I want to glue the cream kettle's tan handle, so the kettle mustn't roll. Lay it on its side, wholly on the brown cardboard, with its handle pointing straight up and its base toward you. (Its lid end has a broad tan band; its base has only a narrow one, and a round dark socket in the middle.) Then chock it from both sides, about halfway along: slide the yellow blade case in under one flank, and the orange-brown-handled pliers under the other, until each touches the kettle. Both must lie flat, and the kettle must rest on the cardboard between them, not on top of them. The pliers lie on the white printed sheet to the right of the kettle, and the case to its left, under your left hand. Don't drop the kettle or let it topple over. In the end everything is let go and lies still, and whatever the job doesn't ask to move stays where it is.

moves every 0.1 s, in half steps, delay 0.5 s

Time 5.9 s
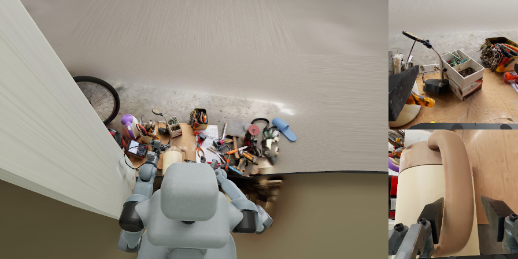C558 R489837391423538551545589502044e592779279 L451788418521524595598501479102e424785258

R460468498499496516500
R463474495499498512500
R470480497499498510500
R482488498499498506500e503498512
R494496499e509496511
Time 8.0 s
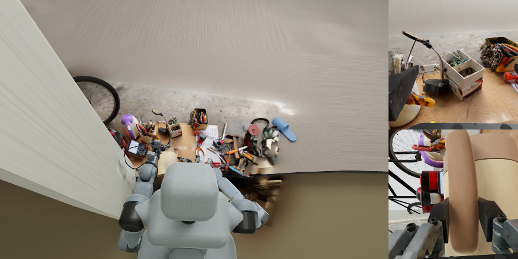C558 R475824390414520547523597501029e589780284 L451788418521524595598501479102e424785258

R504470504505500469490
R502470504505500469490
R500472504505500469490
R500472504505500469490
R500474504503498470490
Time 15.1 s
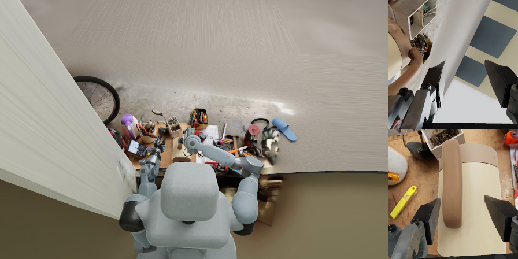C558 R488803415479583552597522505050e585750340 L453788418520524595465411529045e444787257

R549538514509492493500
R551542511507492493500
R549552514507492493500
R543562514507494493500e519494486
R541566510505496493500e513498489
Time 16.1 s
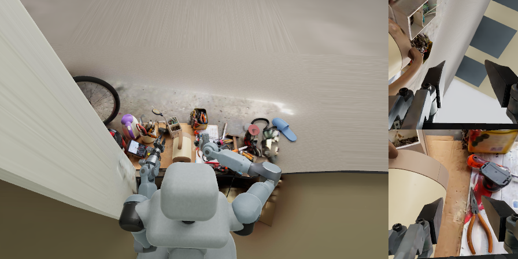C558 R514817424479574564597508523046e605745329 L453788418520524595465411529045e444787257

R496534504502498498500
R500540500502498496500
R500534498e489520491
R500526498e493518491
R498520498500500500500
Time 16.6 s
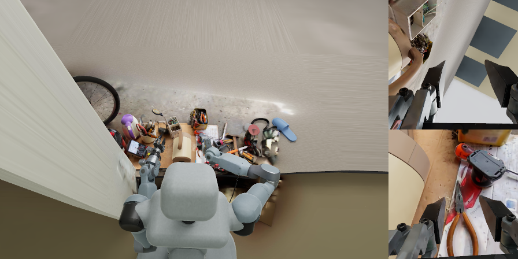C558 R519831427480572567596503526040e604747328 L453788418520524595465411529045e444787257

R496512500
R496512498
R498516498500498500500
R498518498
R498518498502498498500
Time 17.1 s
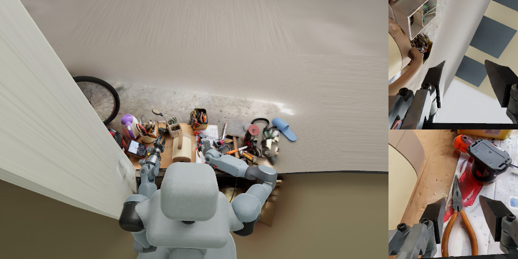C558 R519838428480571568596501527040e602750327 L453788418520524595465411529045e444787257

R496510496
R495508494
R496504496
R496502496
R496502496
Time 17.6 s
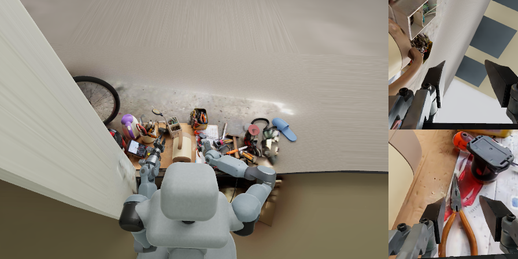C558 R519841428480570568596500528040e601751327 L453788418520524595465411529045e444787257

R496502496
R496502498
hold
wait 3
L494512505496498500500e499502506
L479542514486496501500e496506522
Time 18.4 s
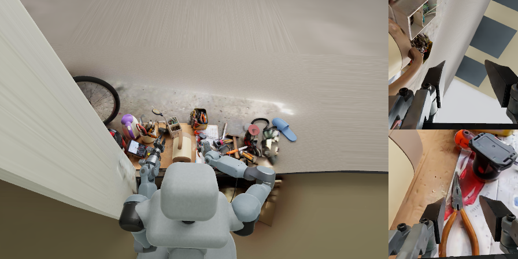C558 R519842428480570568596499529040e601752327 L453788418520524595465411529045e444787258

L458582524472492503500e496510545
L431616532462484501500e494512563
L416634530454480498500e493512579
L412644522445478495500e490510593
L415638512441476489500e489506603
L428624498440474483500e490500607
L445604489444474477500e491492605
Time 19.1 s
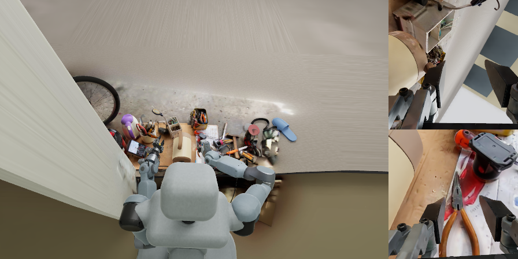C558 R519842428480570568596499529040e601752327 L447801420516538591464416541045e443788264

L467580485447474473500e491486601
L486554483451476470500e491482595
L505530488459480470500e492480585
L513514493467482471500e492480569
L516504497478486478500e495484551
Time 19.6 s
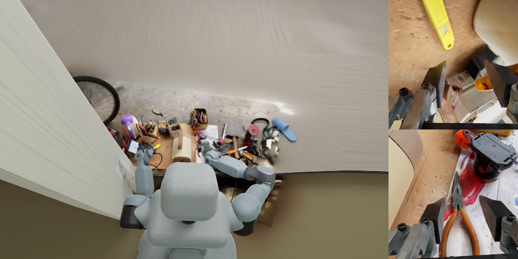C558 R519842428480570568596499529040e601752327 L428836421506578562446450568045e441789287

L510498499487492487500e499490530
L504498500493496495500e499494514
hold
hold
hold
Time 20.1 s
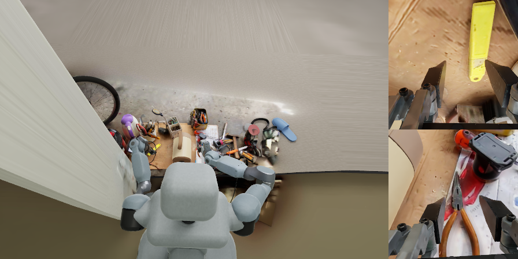C558 R519842428480570568596499529040e601752327 L428846417521593531426494568045e438785307

hold
R498506502 L496502504498500502500
R497514506 L495506509494500505500
R493528513 L493510517489500509500e464484529
R493540517 L494514523485502513500e460476542
R495544516 L492522523485504515494
R499540516 L498526518487502511494
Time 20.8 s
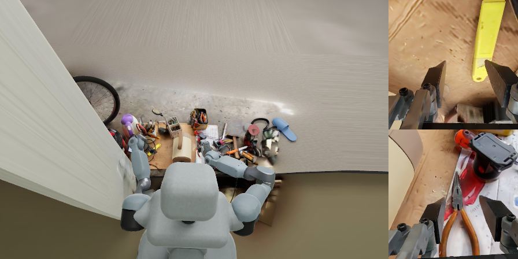C558 R519842428480570568596499529040e600752327 L429846417523593527425500566045e438784311

R499530512 L497522512489500507500
R499522508 L497520508492500505500
R499516506 L497520508494500505500
R501512506 L498516504
R502506504500500500460 L502508502498502502462e490496505
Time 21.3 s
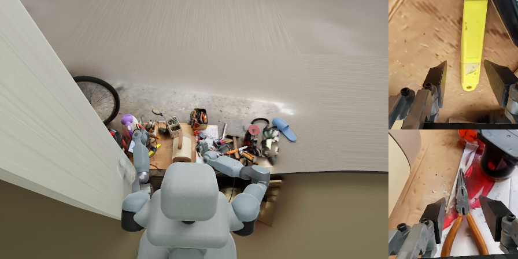C558 R516850431479570568596500529040e595755329 L427850421514597517425500566041e433780319

R502502500500500500460 L502502502500502502462e490498499
R500500500500500500473 L498500500500502502474
R500500500500502500484 L500500500500500500474
R502500500500502500484 L500500500500500500474
R500500500500500500484
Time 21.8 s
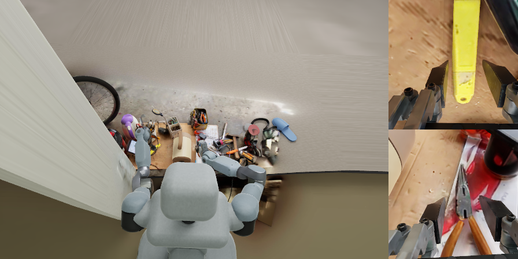C558 R516854433480570568596500529034e591757330 L426854423511599512424500565033e433776325

L502496498
L503490494
L503488492
L501488494
L502490496
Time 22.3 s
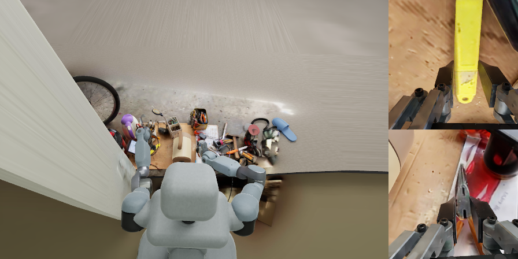C558 R516854433480570568596499529017e591757330 L426854423510599512425500566027e431776325

L500494498
hold
hold
hold
hold
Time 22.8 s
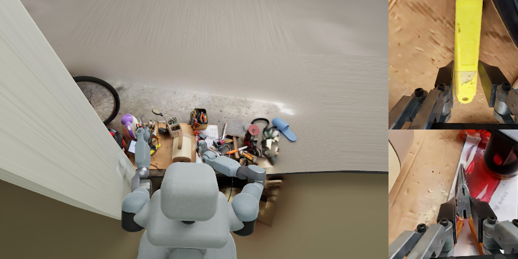C558 R516854433480570568596499529017e591757330 L427852422511599512425500566027e431777324

R504488500500496500490
R508476497500492500490
R503472494500480500490
R491472487502470502490
R494482482502466502490
R494490478500462500490
R494492480502462500490
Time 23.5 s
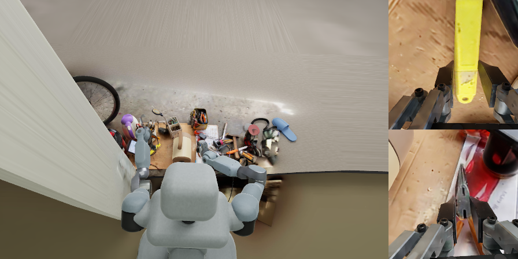C558 R517854433479571567595500530017e593756330 L427852422510599512425500566027e431777324

R501496486502464498490e514480503
R503502486502466498490
R499500486502466500490
R499502488502464500490
R501504490502464498490
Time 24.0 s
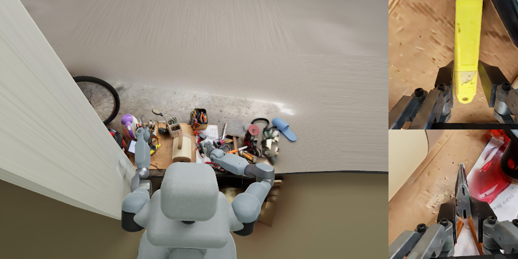C558 R514850427459570558582501557017e600749330 L427852422510599512425500566027e431777324

R495506490502466498490
R493504493502472498490
R496504496502478498490
R496502498502480500490
R496502498502480500490
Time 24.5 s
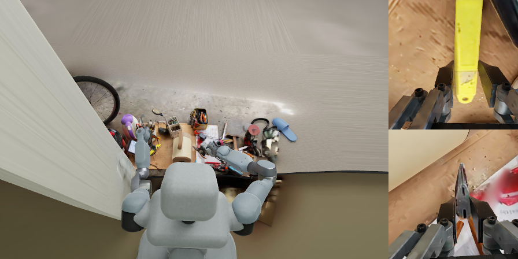C558 R513851421441570540557501582017e602744333 L427852422510599512425500566027e431777324

R496504498502482500490
R498500502502490500490e488508505
R498500504502492500490
R496500500500492500490
hold
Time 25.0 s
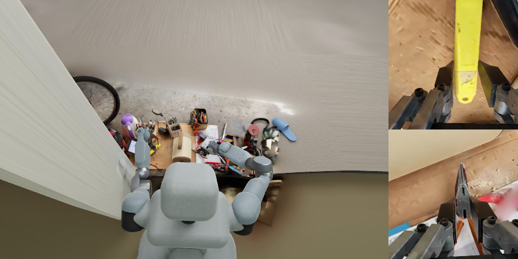C558 R510853417433570525535501594017e597743337 L427852422510599512425500566027e431777324

R498498504
R499496506
R499496506
R498498504
hold
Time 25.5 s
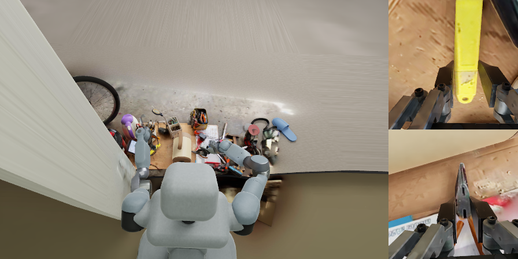C558 R510854416431570518526501597017e594744339 L427852422510599512425500566027e431777324

hold
hold
L514500501500508500490e498500498
L554498497502532502490e493502495
L599500485502558502490e487504489
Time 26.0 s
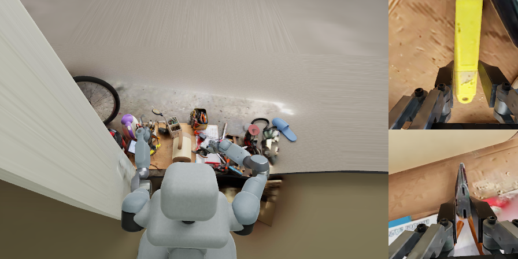C558 R510853416431570518525500597017e594744339 L427852422510599512425500566027e431777323

L622506467500572500490e485504487
L610512454498566500490e485504487
L573512461498544502490e489502491
L528506481500520502490e495502494
L504500498
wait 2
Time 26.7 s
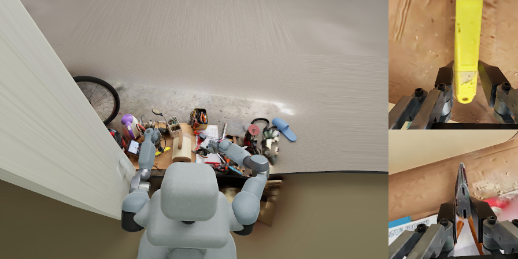C558 R509853416431570518525500597017e594744339 L446852417515599507458500591027e428778322

hold
L508502501500500500508
L516506505
L520506504e485490513
L518504504500502500500e475486514
L509504505
L510502503
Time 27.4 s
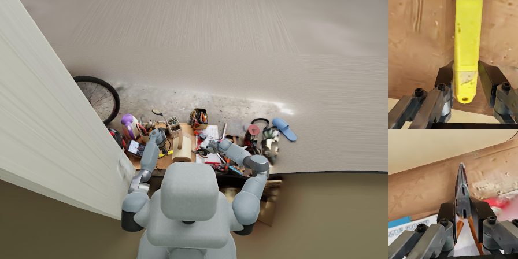C558 R509853416431570518525500597017e594744339 L453853413514599505472500596027e427778321

L512500501500502498500
L514500503e483488514
L514500503e477484516
L502502504
L504502502
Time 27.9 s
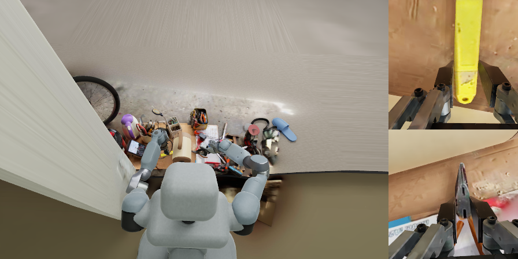C558 R509853416431570518525500597017e594744339 L456854414514599505472499596027e425776323

hold
hold
hold
R492502499500500500508
R484504497
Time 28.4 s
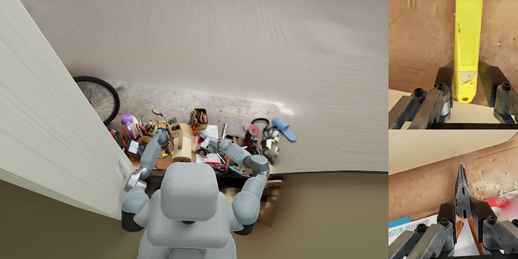C558 R509853416431570518525500597017e594744339 L459854414515599504473500596027e422775324

R480506496
R484506495
R486506495
R492506497
R490504497
R490504499
R488502499
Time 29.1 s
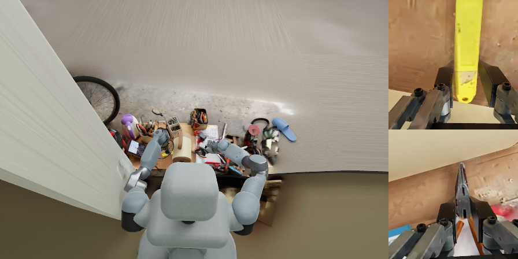C558 R506854417431570518525500597017e592744340 L459854414515599504473500596027e422775325

R490502499
R492502499
R496502498
R496500498
R496500498
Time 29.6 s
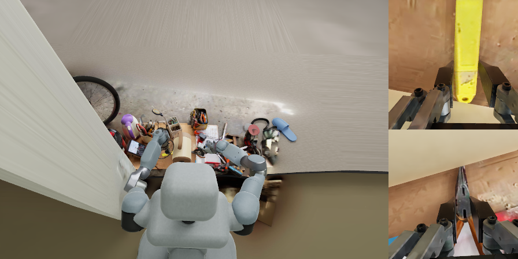C558 R504854417431571518525500597017e591745341 L459854414515599504473500596027e422775325

R496500498
R496500498
R496500498
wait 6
R496500498
R494500499
R494500499
R494500499
R494500499
R494500499
R496500498
R496500498
R496500498
R496500498
R496500498
R496500498
R496498498
hold
hold
R498500498500500502516 L502500500500502500514
R498500498500500502516 L502500500500502500512
R504502500500500498512 L500498500500500500507
R508502501
R504498502
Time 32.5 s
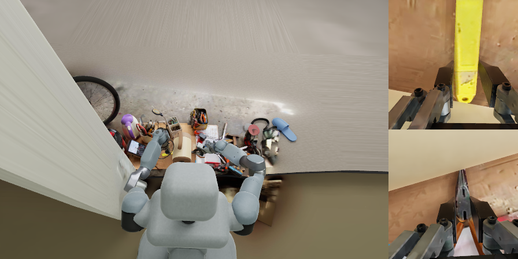C558 R503855417432571518526500597017e590745341 L459854414515599504473500596027e423775325

hold
hold
R502492498 L496490500500490500500
R504482500 L494482501500480500500
R512460499 L487474507500476500500
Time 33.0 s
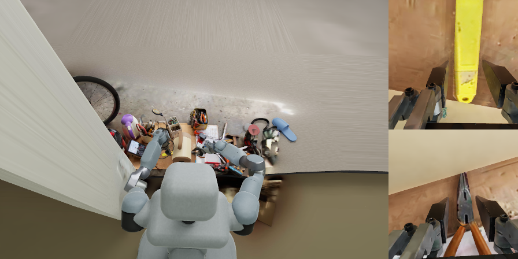C558 R502855417431570518526500597032e590745341 L459855414515599504473500596038e423775325

R516448497 L483474510500478500500
R512456499 L485480509500484500500e482492504
R508466497 L489484509500490500500e482490506
R512472495 L487488509500494502500
R516474497 L493490509
R510478495 L493492507500496502500
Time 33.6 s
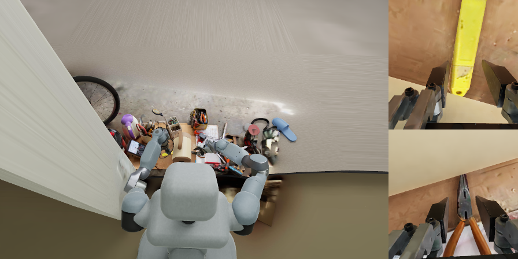C558 R505850416432571518526500597032e594743340 L458851415514599506460500592038e422775324

R506482495 L492494505
R506486497 L492496503
R506486499 L492496505500498500500
R506486499 L490496505
R506484497 L490496505
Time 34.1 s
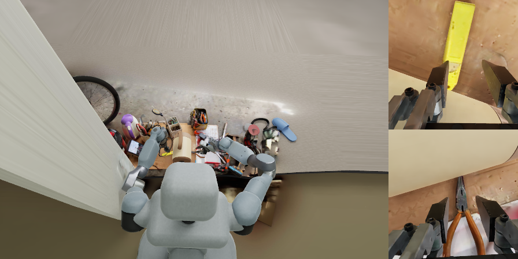C558 R509843416432571518526500597032e600738338 L456847417514599507453500588038e420773325

R504488498 L492496505
R500494500 L496498502
hold
hold
hold
